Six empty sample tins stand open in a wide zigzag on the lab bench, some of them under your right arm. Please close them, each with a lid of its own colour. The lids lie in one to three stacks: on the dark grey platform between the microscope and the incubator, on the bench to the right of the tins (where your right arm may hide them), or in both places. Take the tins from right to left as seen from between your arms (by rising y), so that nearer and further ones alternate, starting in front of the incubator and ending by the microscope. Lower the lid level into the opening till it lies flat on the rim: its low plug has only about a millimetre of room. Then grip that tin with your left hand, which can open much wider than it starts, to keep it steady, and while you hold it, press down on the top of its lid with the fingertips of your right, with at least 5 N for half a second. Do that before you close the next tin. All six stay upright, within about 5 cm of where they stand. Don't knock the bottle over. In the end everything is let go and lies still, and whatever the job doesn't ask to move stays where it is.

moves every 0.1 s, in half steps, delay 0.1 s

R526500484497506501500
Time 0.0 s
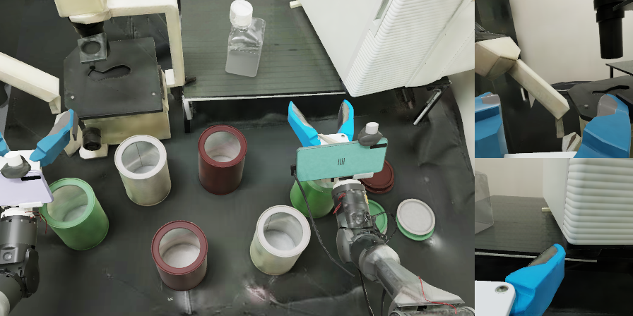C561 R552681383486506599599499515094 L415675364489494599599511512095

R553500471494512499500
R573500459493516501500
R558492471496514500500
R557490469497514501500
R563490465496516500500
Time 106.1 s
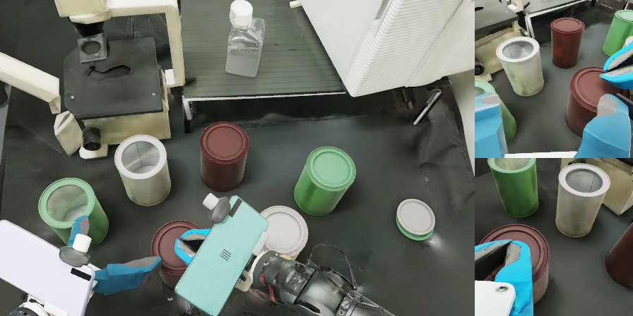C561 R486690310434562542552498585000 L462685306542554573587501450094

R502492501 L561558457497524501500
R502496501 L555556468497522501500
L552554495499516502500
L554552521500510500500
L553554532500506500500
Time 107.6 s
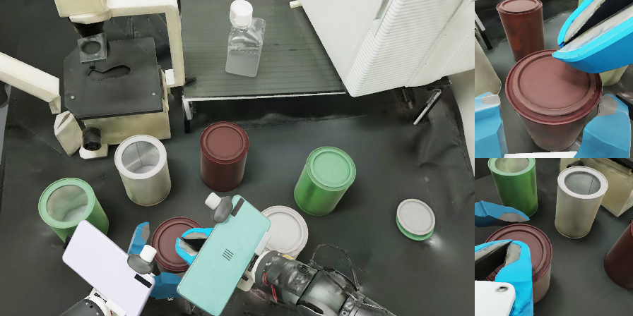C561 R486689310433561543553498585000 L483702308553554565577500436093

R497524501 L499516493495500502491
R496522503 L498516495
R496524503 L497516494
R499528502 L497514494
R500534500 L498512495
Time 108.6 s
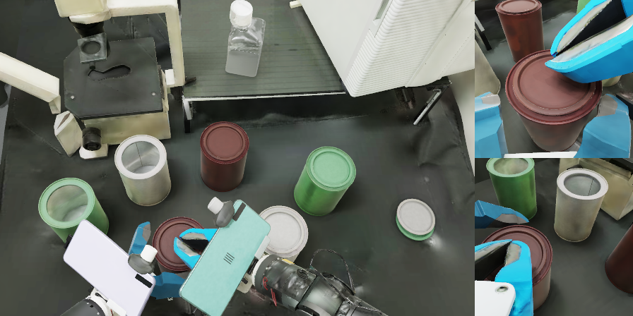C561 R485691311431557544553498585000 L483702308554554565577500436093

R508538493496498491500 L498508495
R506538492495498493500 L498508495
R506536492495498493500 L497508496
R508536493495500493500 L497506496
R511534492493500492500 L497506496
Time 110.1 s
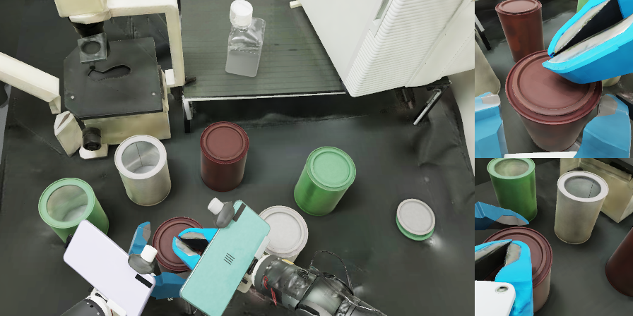C561 R484691311430556545552498585000 L483702308554554565577500436093

R507518495
R509518496
R509518496497500494500
R509518496
R509518496
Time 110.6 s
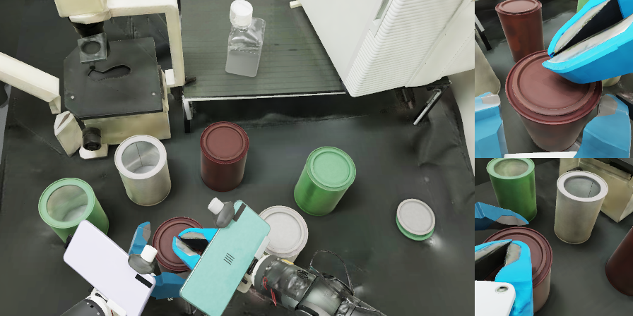C561 R484691311430556545553498585000 L483702308554554565577500436093

R507518495498500495500
R507518495
R509518496497500494500
R509518496497500494500
R507518495
R507512495497498494500 L500502500499500502514
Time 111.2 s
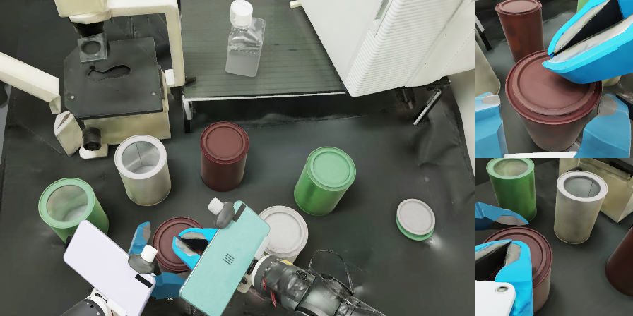C561 R484691311430556545553498585000 L483702308554554565577500436093

R507508495
R507478495498498495500
R507448495 L510470516513502498500
R506444497 L518440534521502490500
R500420500 L508420520521502490500
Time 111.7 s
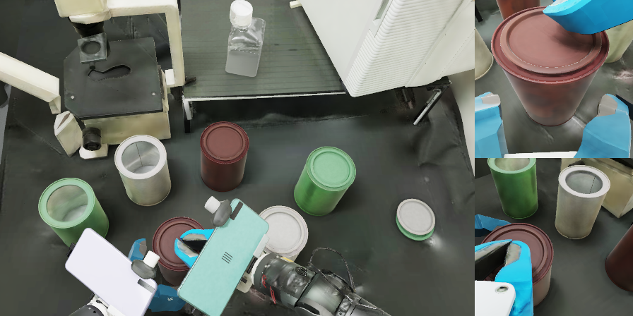C561 R486691310433561542552497585000 L480711303550563559577498437094

R495390506503502506500 L495410502516502490500
R487392511507502513500 L492434494510502494500
R477398518511502517500 L495466493
R473408522514502521500 L496486498
R473414522514502521500 L499488502
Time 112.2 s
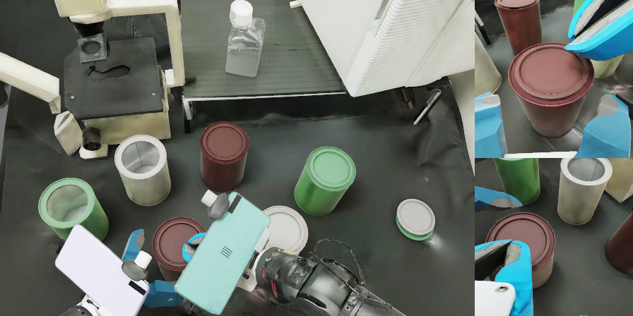C561 R489689307439570538552498586000 L480701304553557562576500435094

R470414523515500523500 L497484505
R470412523515500523500 L497484505
R474422520514500521500 L497486505
R482440513512500515500 L500492504
R492464507508500511500 L494468495
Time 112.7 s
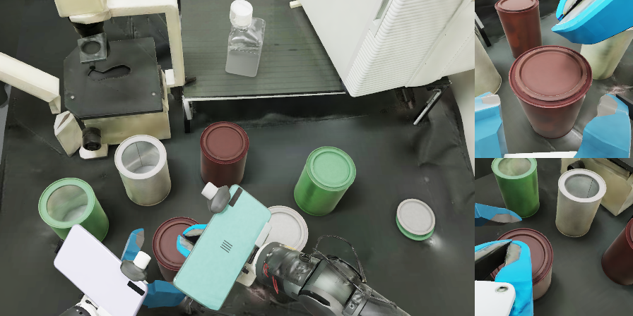C561 R487682310435564541552498585000 L480700304554556563576500435094

R496486503 L488442485
L486436484
R531504505498508499500 L488452485
R562506512498516499500 L489472486499502502500
R584510517499522497500 L489480486
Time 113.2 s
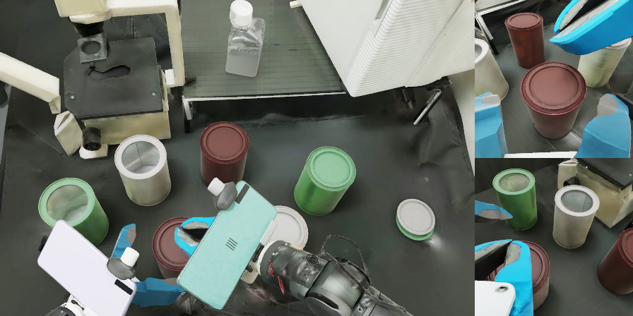C561 R487677311433559544554498584000 L478689302554555564577499436094

R570518509496516495500 L494488490
R572524508494518495540 L492486494
R580524510494522495540 L488482496
R589522510494524495540 L486478497499500502500
R569522506494520495540 L490484497
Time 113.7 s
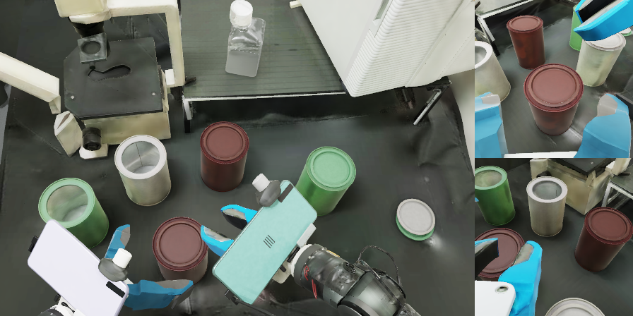C561 R502676315439558554565498576039 L476685301554556563576500435094

R571522507496520495540 L487488502498498504500
R577522508495524497531 L483492507496496503500
R592524514493530496514 L479490510496494503500
R567522506493522496500 L486496509
R567522506493522496500 L486502511496496503500
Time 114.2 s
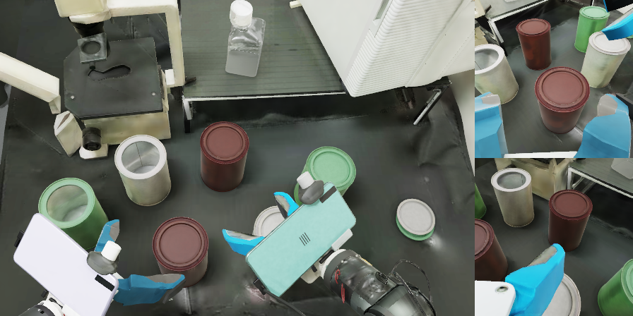C561 R516676318448558563576498565093 L473682302552557564578500437094

R575522507493526496500 L483504516494494503500
R585524510493530496500 L481502519494494503500
R588524509493532496500 L480504521494494503500
R590524509494534499500 L479508523493494505500
R584524508494532499500 L483510520493496505500
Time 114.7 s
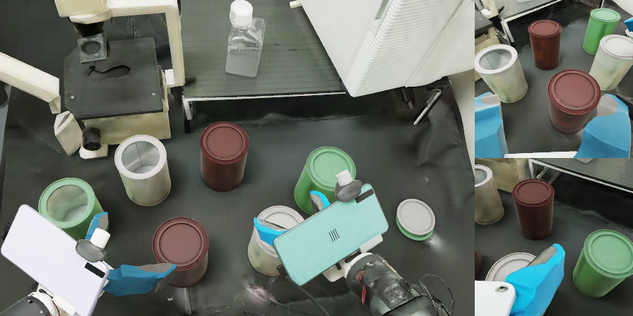C561 R532676322463558572588498547093 L468679305548558566581500441094

R584526508494534499500 L482510522494494503500
R584526508492534498500 L481510524494494503500
R578526507493532501500 L482510522494494503500
R583526509493534501500 L482508522492494503500
R586526509494534499500 L480508521492494503500
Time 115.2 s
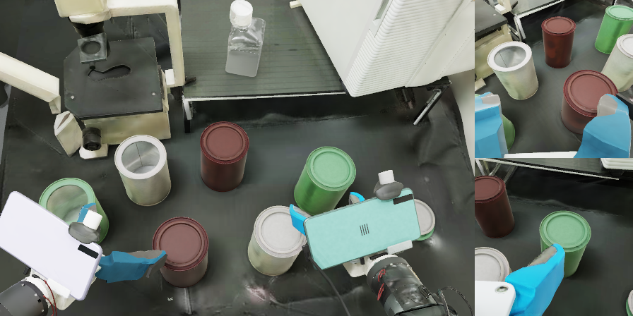C561 R547677326479558579596498527093 L464679309543560567584501445094

R577524508494530499500 L483510520492496503500
R578524511494530499500 L483510520493496505500
R583524514496532500500 L482510522491496504500
R580522515497530501500 L482508522492494503500
R583528518495530502500 L479510523494494503500
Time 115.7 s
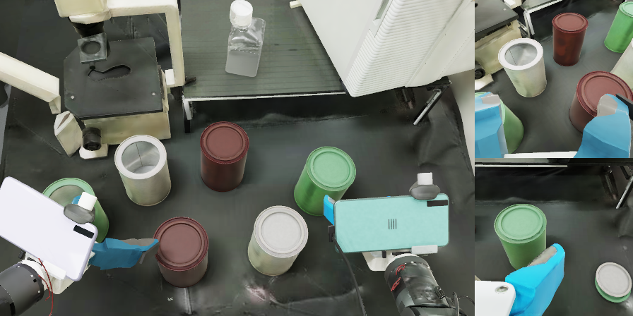C561 R564678328498558581600499504093 L460680314540564566586500448094

R583530518495530502500 L480512521494494503500
R585530519495530502500 L481512519492496503500
R559526513495520502500 L488510514493498501500
R562524512496520503500 L488510514493498501500
R570526514496522503500 L486510518492496503500
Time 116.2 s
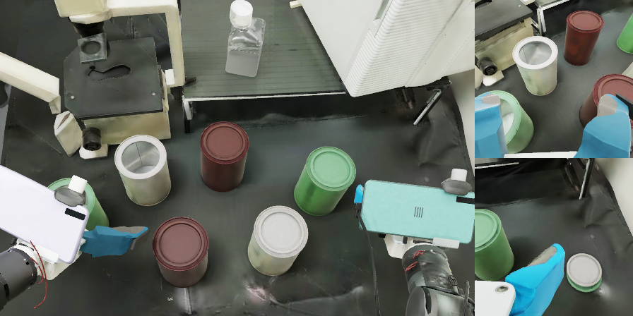C561 R582680332516559580598499481093 L455679319535566566588500453094

R581530517495526502500 L485510519492496503500
R561528514495518502500 L488512514495496502500
R562530512496518503500 L484514514494496503500
R572534513497520501500 L482512518494496503500
R579536516497522501500 L478512520494496503500
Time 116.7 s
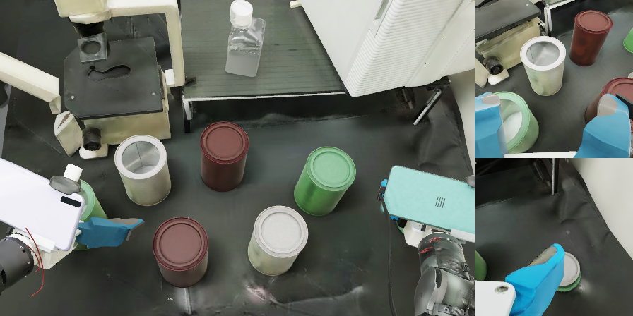C561 R596684335527560576594499467093 L452679322533568565590499456094

R559534513496516503500 L483512516494498503500
R554548510496514503500 L483512516494498503500
R554564508496512503500 L485510517492498503500
R558578510496514503500 L483510520492496503500
R540564505496510503500 L488512514493498501500
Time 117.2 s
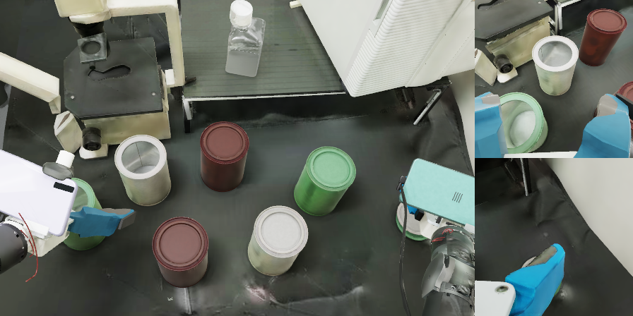C561 R608689338535559573590500457093 L448679325530570565591500458094

R523568503496506503500 L495512506
R515580501 L499514502
R513592500 L503512499
R508578497 L504512500
R505566496 L504512502
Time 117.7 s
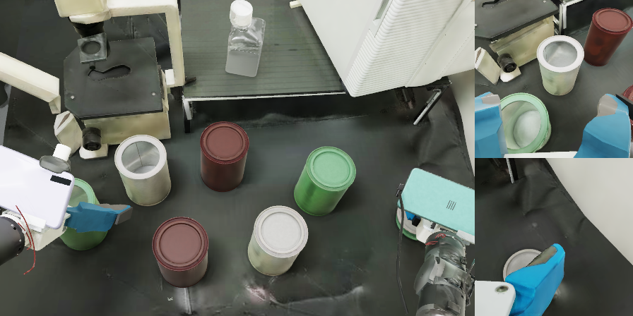C561 R613704339537560570588500453093 L446679327528571564591500459094

R502558496 L502510501
R502556496 L503506499
R500552496
R497546496
R497540496
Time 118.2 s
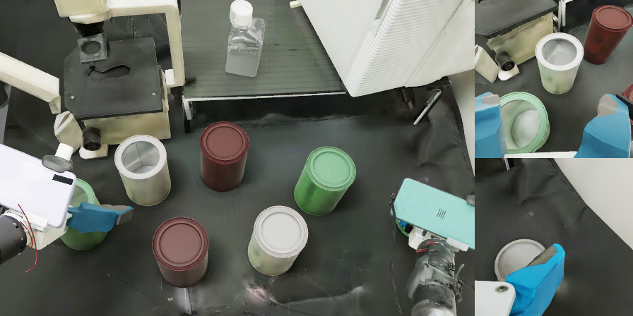C561 R614713339538560570588499453093 L446681327529572563591499459094

R497536494
R497536494
R497536494
R497536494
R497532492
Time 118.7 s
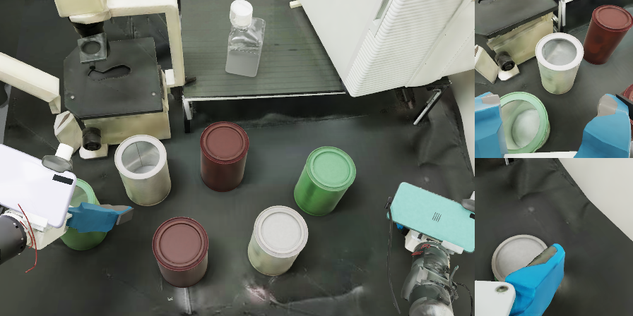C561 R614716339538560571589499454093 L446681327529572563591499459094

R496526491
R496522491
R496520491
R496520491
R496520491
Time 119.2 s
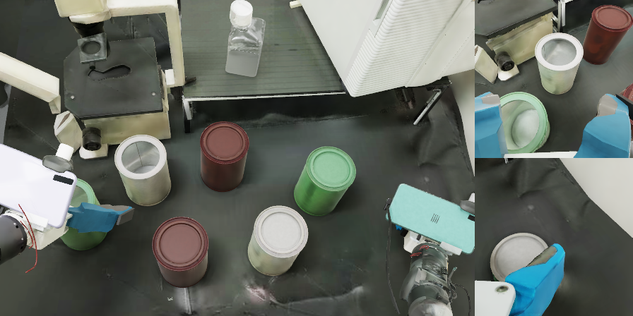C561 R614718339538560571588500453093 L447680327529572563591499459094

R497516494
R497510496
R499504497
hold
hold
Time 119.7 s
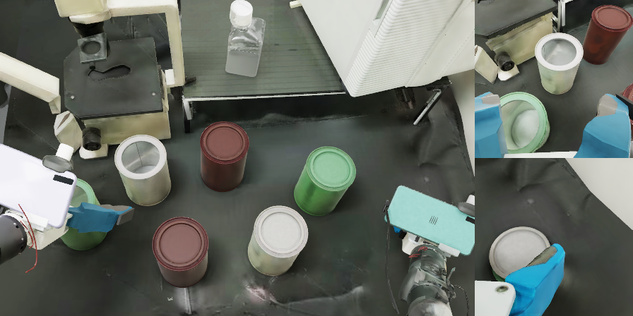C561 R614720338537561570588500453093 L447680327529572563591499459094

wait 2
R506510505502502501500
R512516511
R516518513502504501500
R514512512
R512506511
R509504514
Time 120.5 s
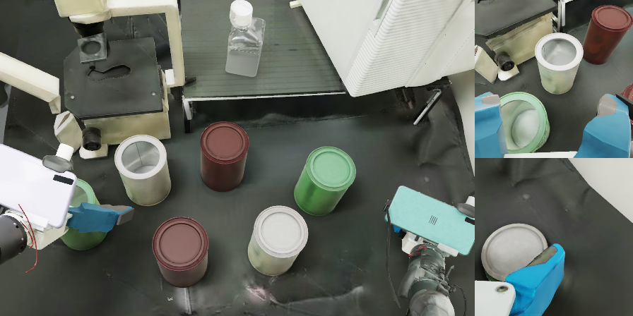C561 R615724339537562569588501452093 L447680327529572563591499459094

R510504516
R510502516
R510500516
R508494515
R506490514
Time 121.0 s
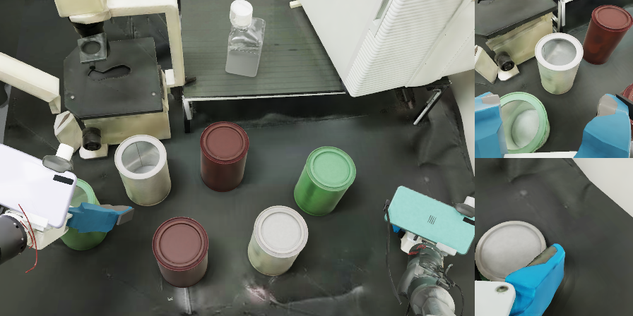C561 R616727340538562569587501452093 L447680327529572563591499459094

R505490512
R504490509
R504490509
R504490509
R503492508
R502494505
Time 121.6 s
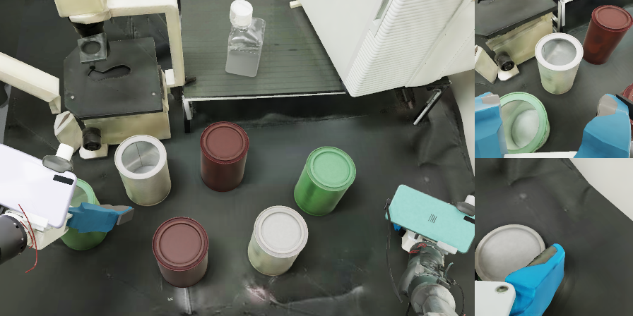C561 R617726341538562569587501452093 L447680327529572563591499459094

R500496504
hold
hold
hold
hold
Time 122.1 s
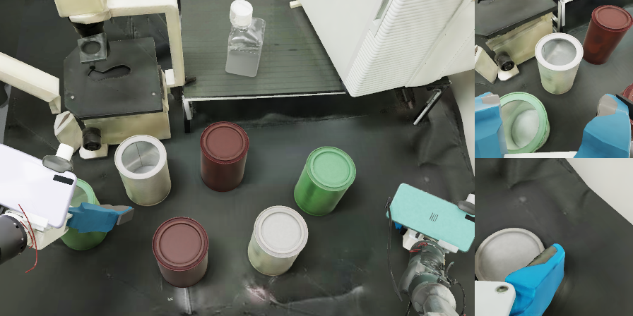C561 R617725342538561569587501451093 L447680327529572563591499459094

R500500500499500502483
R498502499499500502483
R498502499499500502492
R497504496499500502492
R497504496499500502492
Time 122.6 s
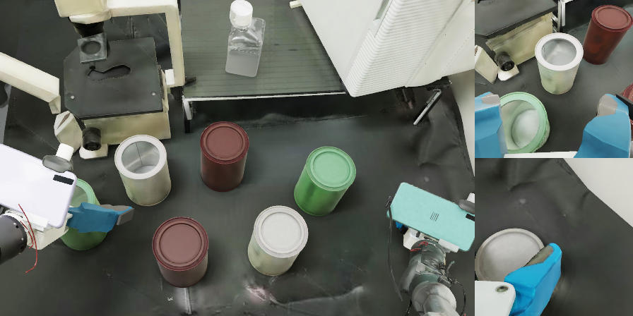C561 R618725342538561570587501451084 L447680327529572563591499459094

R496504498
R497504496
R499496497
R499488497
R498466495
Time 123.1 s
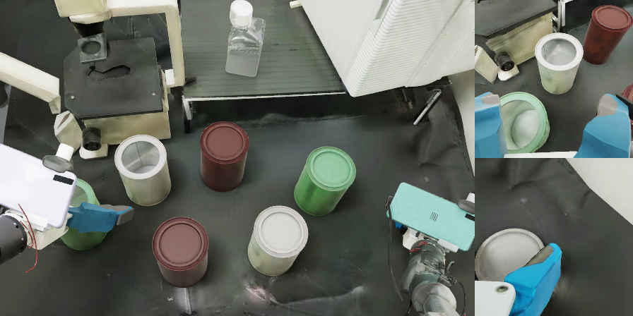C561 R617725342538561569588501452084 L447680327529572563591499459094

R498444495
R501404498
R504374500
R503358499
R499356497
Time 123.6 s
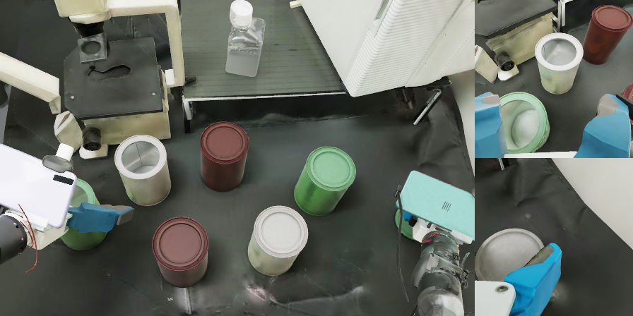C561 R617710342538562569587501451084 L447680327529572563591499459094

R474366498500492500490
R452374497500484500490
R430408500500476500490
R417438504500472500490
R409456507500470500490
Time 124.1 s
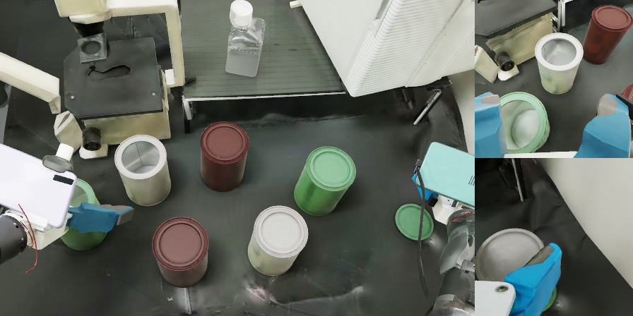C561 R611685342533561572591501458084 L447680327529572563591499459094

R434472506501478498490
R434478506501476498490
R426482509504472497490
R411482510504468497490
R404484511504466497490
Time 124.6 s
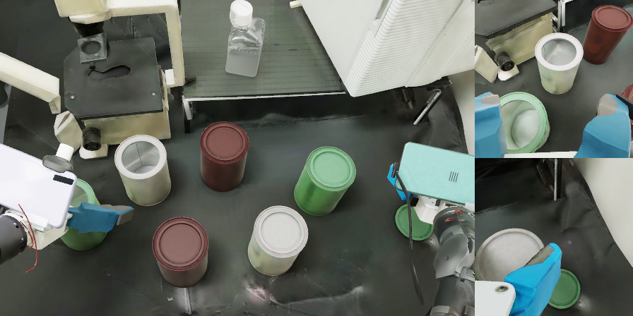C561 R596682343519562576597501474084 L447680327529572563591499459094

R401490509503464499490
R409494507501466498490
R407496506501464498490
R405498505500464500490
R410496505502466501490
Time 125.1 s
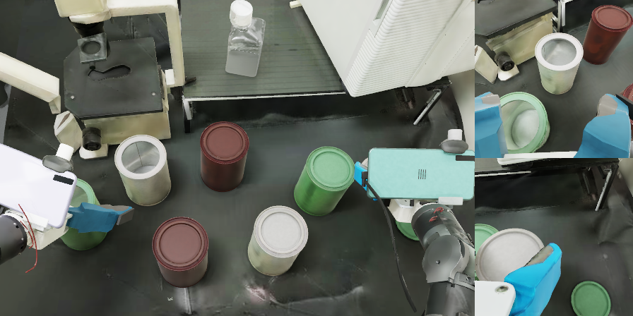C561 R579680345502562578600501497084 L447680327529572563591499459094

R408494504503466499490
R405494505503464499490
R410494505503466499490
R409496507503466499490
R408496508502466501490
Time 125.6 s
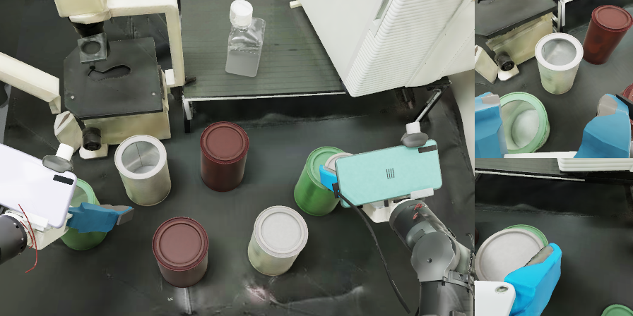C561 R561680346483562577598500521084 L447680327529572563591499459094

R410496509502466501490
R410496509502466501490
R406498507502466501490
R406498507502466501490
R404498507502466501490
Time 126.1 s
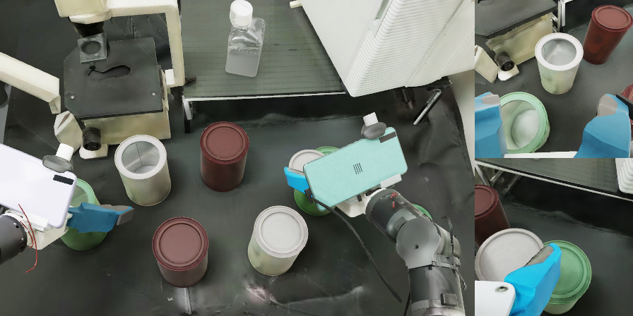C561 R543681347466562571591501542084 L447681327529572563591499459094

R403498508503468499490
R403500508502468501490
R433496508502478501490
R435494511504480500490
R426496511504476500490
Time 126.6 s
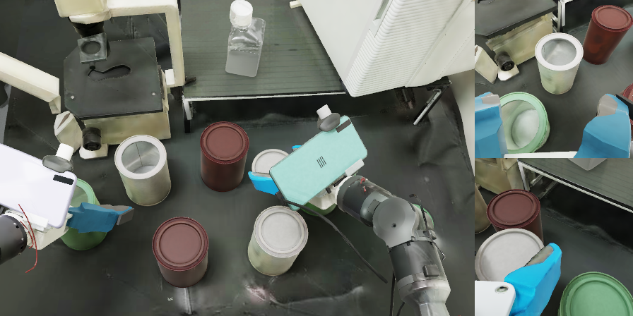C561 R526683347452563562580501560084 L447681327529572563591499459094

R410498512504472502490
R434496513505480503490
R433494512505482503490
R426494513506480501490
R413494516506476501490
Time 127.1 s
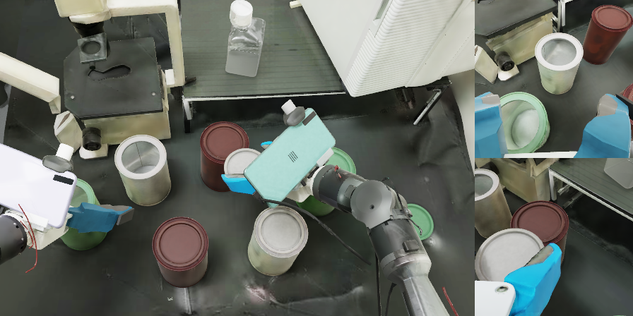C561 R514684348444563554570502571084 L447681327529572563591499459094

R435494511505484503490
R434494513504484502490
R426496513504482502490
R411496515504478502490
R435496509504484502490
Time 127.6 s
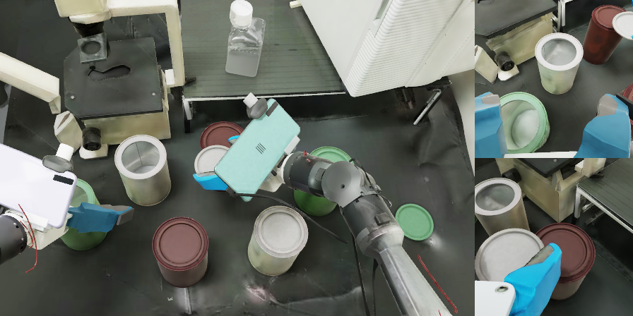C561 R497686350436563544558502581084 L447681327529572563591499459094

R433496508504484502490
R424496508504482502490
R415498508505480503490
R432498505504484502490
R442496504503488504490
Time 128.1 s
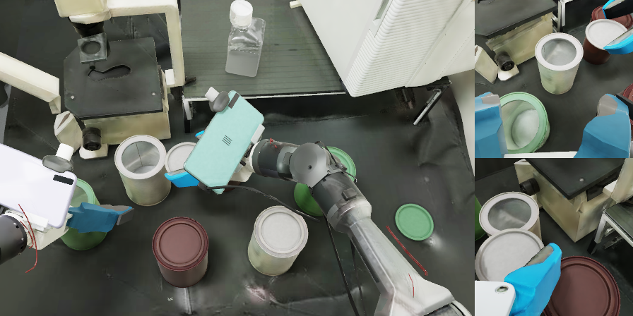C561 R483687351431563537547501588084 L447681327529572563591499459094

R448494505503490504490
R449494503503490504490
R454494501501490503490
R462494500502492501490
R470494498502492501490
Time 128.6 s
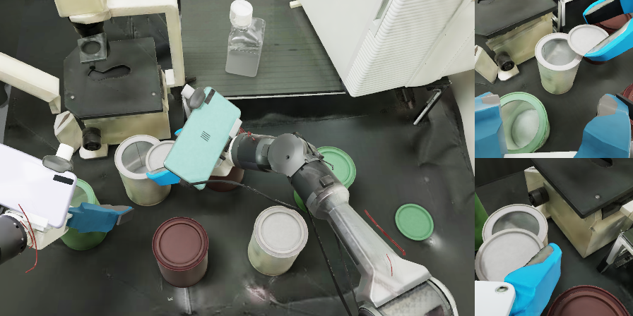C561 R474688353429562532542501591084 L447681327529572563591499459094

R473494495502494501490
R475496496501494503490
R475498496499494502490
R475498496500494500490
R479494493502494501490
